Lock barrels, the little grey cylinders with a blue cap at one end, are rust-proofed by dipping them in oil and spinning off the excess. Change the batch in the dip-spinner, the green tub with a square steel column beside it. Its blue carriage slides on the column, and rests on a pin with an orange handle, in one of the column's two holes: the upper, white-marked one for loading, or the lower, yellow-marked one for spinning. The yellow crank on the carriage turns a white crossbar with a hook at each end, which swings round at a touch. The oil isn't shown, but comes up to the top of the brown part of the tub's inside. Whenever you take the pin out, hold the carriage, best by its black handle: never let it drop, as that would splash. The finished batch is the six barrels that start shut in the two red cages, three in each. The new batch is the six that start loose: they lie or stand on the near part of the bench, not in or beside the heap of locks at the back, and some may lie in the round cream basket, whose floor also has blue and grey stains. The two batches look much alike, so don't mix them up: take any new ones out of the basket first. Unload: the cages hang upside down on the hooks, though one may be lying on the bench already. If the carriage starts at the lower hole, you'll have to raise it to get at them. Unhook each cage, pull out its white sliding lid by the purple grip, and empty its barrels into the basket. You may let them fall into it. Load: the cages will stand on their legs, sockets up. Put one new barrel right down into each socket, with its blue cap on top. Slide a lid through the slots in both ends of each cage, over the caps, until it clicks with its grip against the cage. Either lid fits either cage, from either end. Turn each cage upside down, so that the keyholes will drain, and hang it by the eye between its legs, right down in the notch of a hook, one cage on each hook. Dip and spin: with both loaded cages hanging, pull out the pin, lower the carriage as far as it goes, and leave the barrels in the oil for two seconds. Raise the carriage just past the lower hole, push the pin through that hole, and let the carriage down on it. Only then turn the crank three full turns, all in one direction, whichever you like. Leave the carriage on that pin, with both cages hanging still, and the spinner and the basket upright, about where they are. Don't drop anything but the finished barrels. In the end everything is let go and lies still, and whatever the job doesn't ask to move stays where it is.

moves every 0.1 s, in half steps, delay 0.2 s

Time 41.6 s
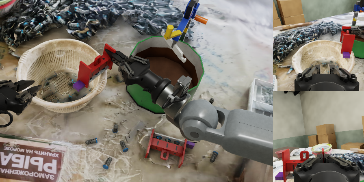C555 R502665400419497559559509581005e648652319 L467673369544551574587498450024e415589240

R416484502506488493496e436494530
R463492500e472498513
R489494501
hold
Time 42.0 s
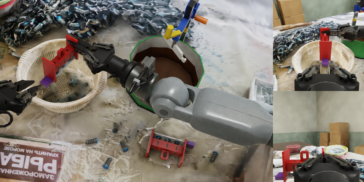C555 R480663401413499549549501587005e631652328 L467673369544551574587498450024e415589240

hold
hold
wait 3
L503504505500500500512
L505506512500500500512
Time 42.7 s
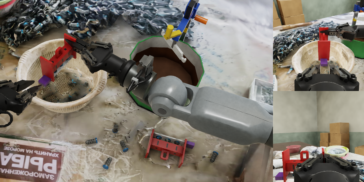C555 R480662402413499549549501587005e630652328 L467673369544551574587498450024e415590240

L506508514500500500509
L504506514
L506506510
L504506509
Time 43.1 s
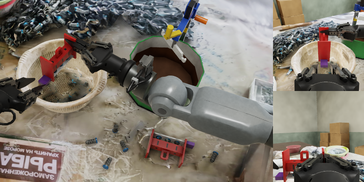C555 R480662402413499549549501587005e630652328 L468674371544551574586498450035e414595240

L504506507
L504506507
L504504507
L502504507
